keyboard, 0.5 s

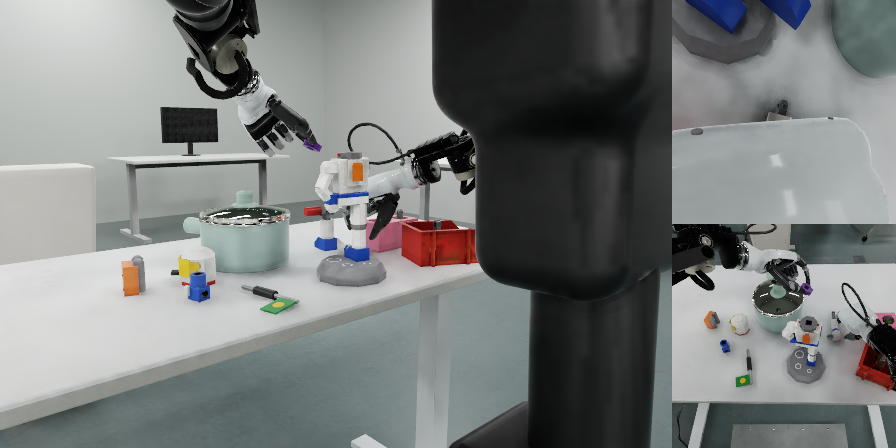R 51 204 1036, -42 89 -15, -82 -30 49, 43, tips -68 128 182, -65 183 195, -65 125 142, -84 131 131, -103 137 119. L -44 23 957, 87 43 23, -30 10 95, 26, tips 38 113 195, 42 173 210, 45 124 155, 66 127 146, 87 134 139. Camera 254, 0 18 98, 100 0 0

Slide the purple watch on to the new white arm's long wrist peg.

R> a2 r1 s4 i2 e1 j1 z7 L> x26
